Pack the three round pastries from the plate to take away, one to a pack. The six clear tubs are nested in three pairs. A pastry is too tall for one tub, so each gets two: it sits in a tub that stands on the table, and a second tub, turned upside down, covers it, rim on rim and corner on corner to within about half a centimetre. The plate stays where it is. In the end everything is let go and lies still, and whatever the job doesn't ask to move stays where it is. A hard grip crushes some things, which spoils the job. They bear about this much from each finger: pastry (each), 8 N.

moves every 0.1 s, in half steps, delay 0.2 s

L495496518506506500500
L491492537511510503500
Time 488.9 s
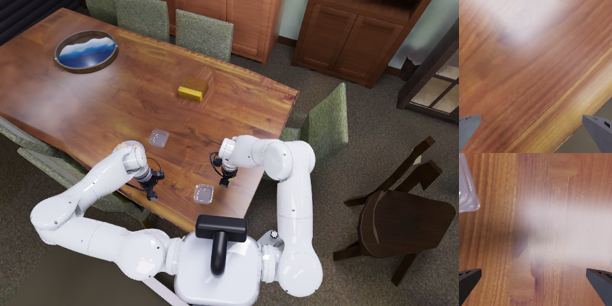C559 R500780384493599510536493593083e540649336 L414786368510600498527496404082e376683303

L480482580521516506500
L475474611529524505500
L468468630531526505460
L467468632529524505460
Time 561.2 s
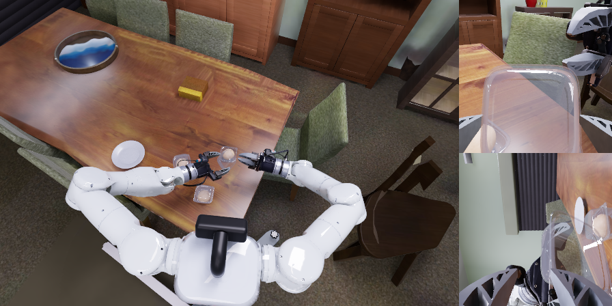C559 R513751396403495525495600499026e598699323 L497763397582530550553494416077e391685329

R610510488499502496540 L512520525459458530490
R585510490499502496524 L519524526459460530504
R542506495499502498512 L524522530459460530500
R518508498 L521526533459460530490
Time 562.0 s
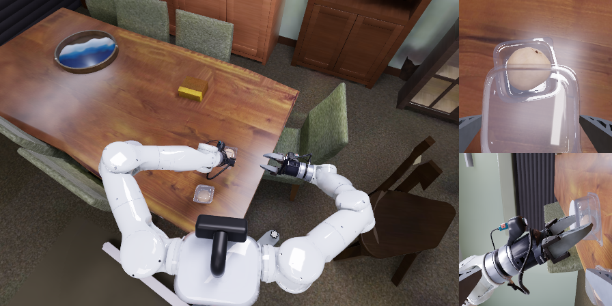C559 R537751393404496526496600499082e603699318 L495776408519587545596493472077e416674346

L509508508490488509490
Re502508493 L511502503e512514505
Re502508493 L504502499499500498504e496512501
hold
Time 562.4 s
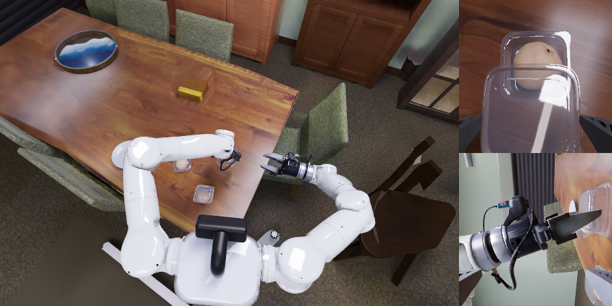C559 R538752393404496526496600499082e603699318 L497778410504594534599501486077e431675351

hold
L502502499500500500490
hold
L500500500500500500504
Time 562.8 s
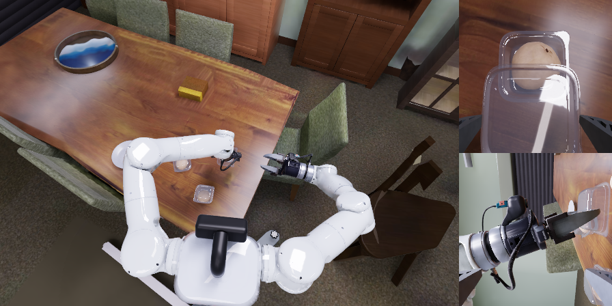C559 R538752392404496526496600499082e603700317 L498778410505594534599500486077e431676351

hold
hold
L500500500500500500490
hold
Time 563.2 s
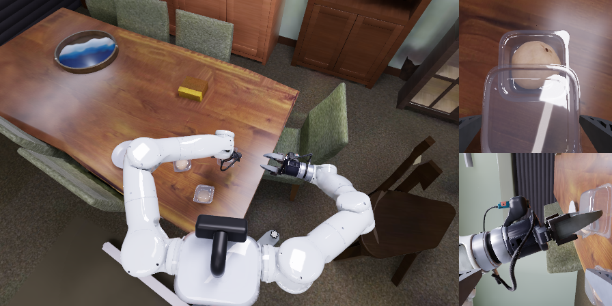C559 R538752393404496526496600499082e603700317 L498778410505594534599500486077e431676351

L500500500500500500504
L502500512
L504500524
L508510546498500501490
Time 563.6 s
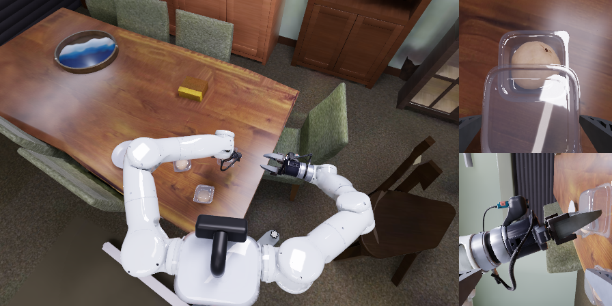C559 R538752393404496526496600499082e603700317 L498778410505594534599500486077e431676351

L511522561
L510532556500500500504e537542509
L508538537e529542505
L509534514
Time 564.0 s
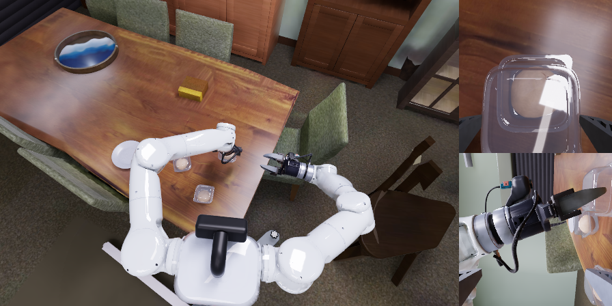C559 R538752393404496526496600499082e603700317 L499780420504594534599501486077e436680353

L506524504
L504516501499500498490
L502512499500500500504
L502506499
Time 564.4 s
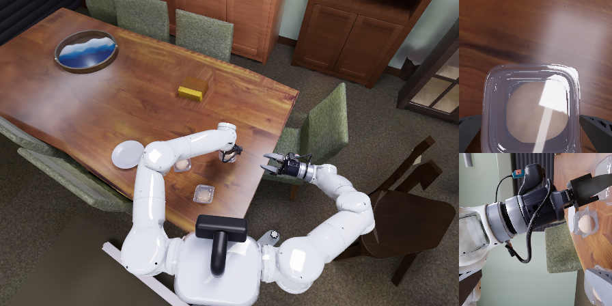C559 R538752393404496526496600499082e603700317 L499786424504594533599501486077e440685353

L502504499
L500502500500500500490
hold
L501502497500500500504
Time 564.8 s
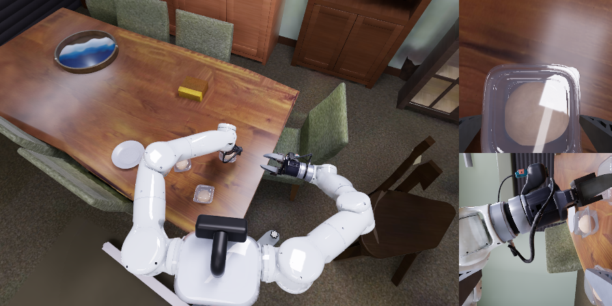C559 R538752393404496526496600499082e603700317 L500787424504594533599500486077e440686353

hold
L501500497498500501514
L501498497498500501506
L499484496
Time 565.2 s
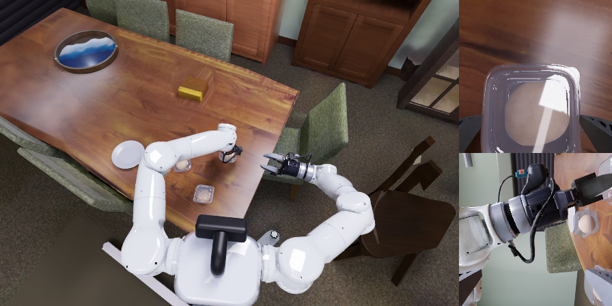C559 R538752393404496526496600499082e603700317 L500787424504594533599500486078e440686353

L499472492
L498446482
L495430470
L495430470
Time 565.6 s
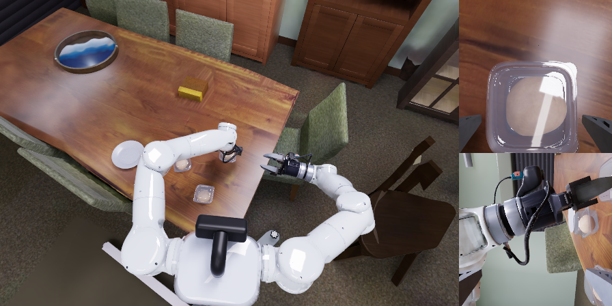C559 R538752393404496526496600499082e603700317 L499784422504595532599501486082e439684353

L496440474
L498464486e473496496
L501482496e482512497
hold
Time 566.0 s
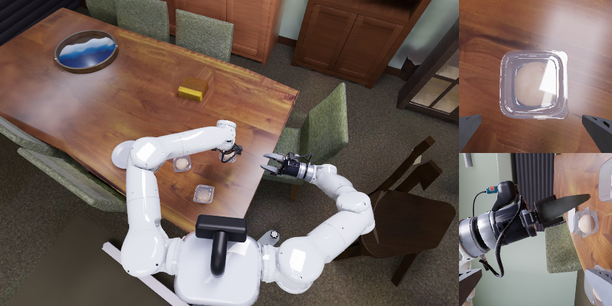C559 R538752393404496526496600499082e603700317 L498772416504594533599501486082e433677352

hold
hold
hold
hold
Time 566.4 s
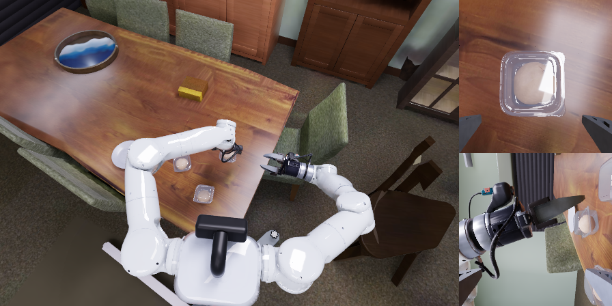C559 R538752393404496526496600499082e603700317 L499771416504594533599501486082e431678352

hold
hold
hold
hold
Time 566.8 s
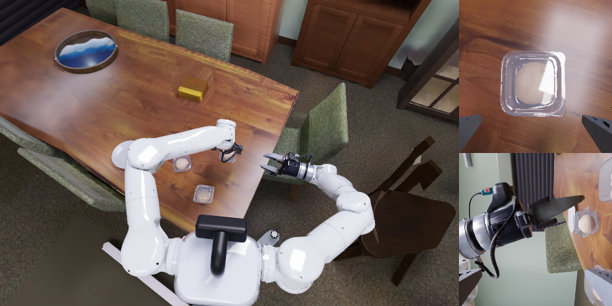C559 R538752393404496526496600499082e603700317 L499771416504594533599501486082e431678352

hold
hold
hold
hold
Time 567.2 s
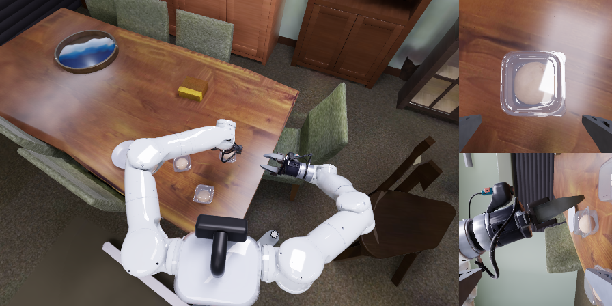C559 R538752393404496526496600499082e603700317 L499771416504594533599501486082e431678352

hold
hold
hold
hold
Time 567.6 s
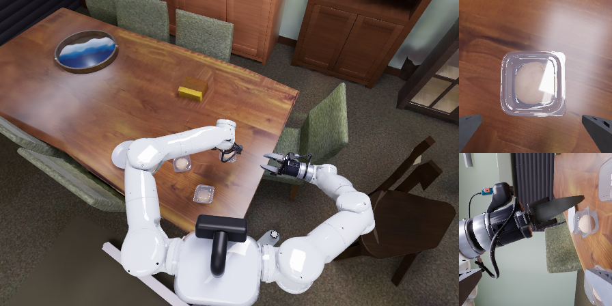C559 R538752393404496526496600499082e603700317 L499771416504594533599501486082e431678352

done
